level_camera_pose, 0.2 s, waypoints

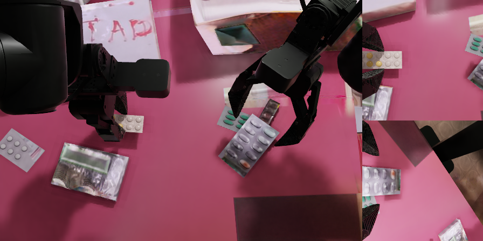R 124 794 244, -31 84 -46, -77 6 63, 80. L -110 814 273, 17 99 0, -7 1 -100, 31. Camera 856, 0 95 32, 100 0 0
R531698311469584454423506563080 L472704318517599500493501400031

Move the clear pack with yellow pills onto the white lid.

L472709318516599499494500400025
